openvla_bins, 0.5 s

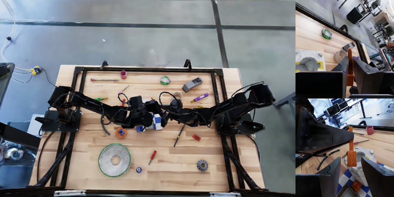R 56 50 924, -84 -32 44, 55 -49 68, 32. L 26 16 913, 56 -51 66, 70 -13 -70, 7. Camera 1024, 1 -42 -91

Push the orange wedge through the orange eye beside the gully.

128 128 128 129 129 128 0 128 128 128 128 128 128 0
